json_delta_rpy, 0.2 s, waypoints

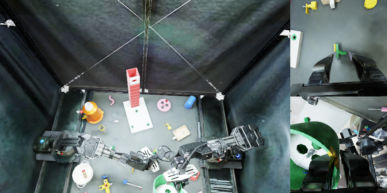R -219 -181 322, -60 -3 -80, 28 -94 -18, 4. L -31 -89 22, 38 -35 -86, -82 -55 -15, 50. Camera -207 7 1226, 44 -2 -90, 4 -100 4

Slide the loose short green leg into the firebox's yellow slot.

{"right": {"position": {"x": 0.0, "y": 0.0, "z": -0.1}, "rotation": {"roll": -0.1, "pitch": 0.0, "yaw": 0.0}, "grip": 0.00}, "left": {"position": {"x": -1.8, "y": 2.2, "z": -3.3}, "rotation": {"roll": 0.5, "pitch": -0.1, "yaw": -0.6}, "grip": 0.72}}
